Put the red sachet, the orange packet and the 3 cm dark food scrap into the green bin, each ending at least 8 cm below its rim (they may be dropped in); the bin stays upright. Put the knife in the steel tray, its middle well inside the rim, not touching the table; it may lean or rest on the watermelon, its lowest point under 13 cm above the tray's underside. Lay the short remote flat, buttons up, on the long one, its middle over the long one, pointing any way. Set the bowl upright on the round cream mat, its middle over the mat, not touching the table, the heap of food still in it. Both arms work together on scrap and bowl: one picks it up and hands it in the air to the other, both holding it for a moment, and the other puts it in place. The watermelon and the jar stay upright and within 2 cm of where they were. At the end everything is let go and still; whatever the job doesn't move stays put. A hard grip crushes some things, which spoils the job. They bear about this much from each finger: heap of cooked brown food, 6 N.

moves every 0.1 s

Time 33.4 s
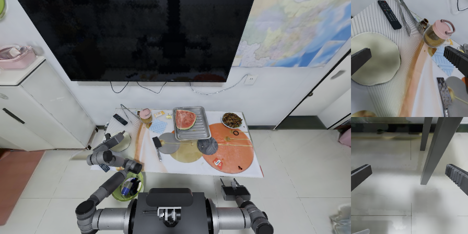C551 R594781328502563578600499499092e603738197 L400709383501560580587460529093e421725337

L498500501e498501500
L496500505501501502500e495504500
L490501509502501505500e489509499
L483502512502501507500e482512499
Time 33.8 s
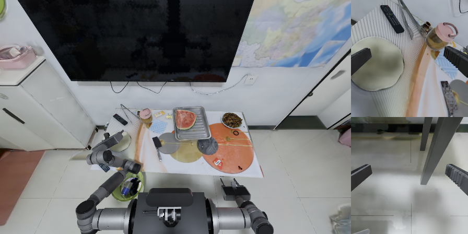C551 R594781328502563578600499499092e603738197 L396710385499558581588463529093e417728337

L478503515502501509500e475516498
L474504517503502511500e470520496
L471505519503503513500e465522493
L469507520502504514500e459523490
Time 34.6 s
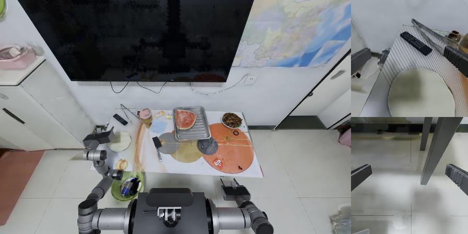C551 R594781328502563578600499499092e603738197 L372715401488548587599497515093e383745326

L480513513501511514500e444514467
L483516510500513513500e442509462
L488517507499514512500e443502460
L494516504499514510500e446495459
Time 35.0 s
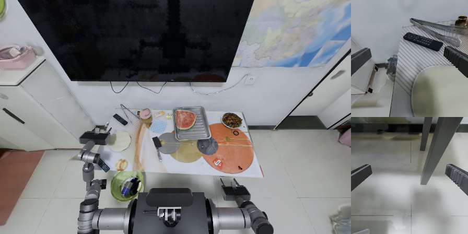C551 R594781328502563578600499499092e603738197 L365720405496545589599517496093e358748310

L498516501498515509500e446487457
L502516497498516507500e448479457
L506514494498515505500e454474459
L510513492497515503500e457466462
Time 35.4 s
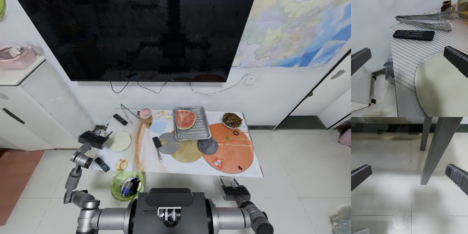C551 R594781328502563578600499499092e603738197 L367726404512548587593526473093e337739293

L514510490496514501500e463460468
L517507489496513500500e467454472
L520504490496513498500e473451477
L522501491496511497500e479451483
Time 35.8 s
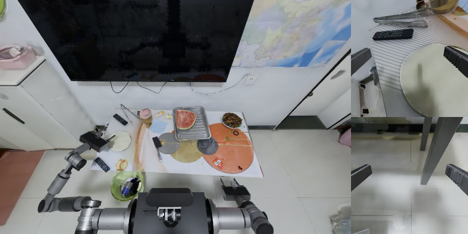C551 R594781328502563578600499499092e603738197 L374728400527552581587524456093e325722282

L524499492497510496500e484449487
L526498493497509495500e489450492
L526497495497507495500e494453498
L526496497497506495500e497454503
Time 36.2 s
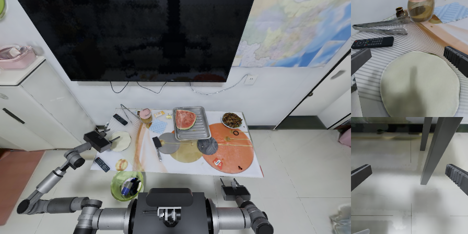C551 R594781328502563578600499499092e603738197 L386726397542552574581515443093e320699279

L525496499497505495500e501458506
L524496501497504495500e503463508
L523499501497504495500e504467510
L519497502498503495500e505472509
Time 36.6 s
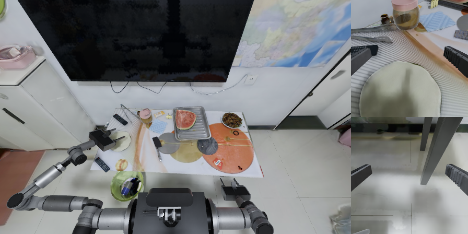C551 R594781328502563578600499499092e603738197 L396724397551551569577508437092e321684282

L516496503499501496500e505477508
L513498503499500497500e505483508
L509499502499501498500e504488506
L505500501e502494504
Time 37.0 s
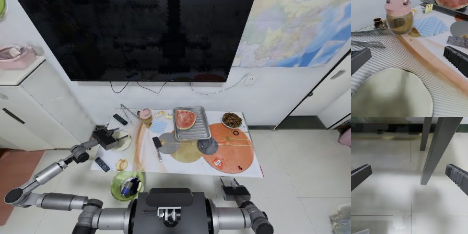C551 R594781328502563578600499499092e603738197 L402724397554551567576504436092e323677285

Le501498501
hold
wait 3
L505501503500498499500
L511502506500496499500
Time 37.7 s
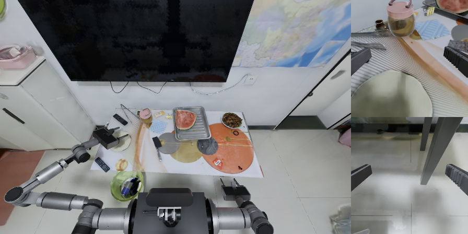C551 R594781328502563578600499499092e603738197 L402723399553550569578503438092e323675286

L524504511500492500494
L536505516501489500494
L553509522502486500494e523514559
L566511527502482499500e541508579
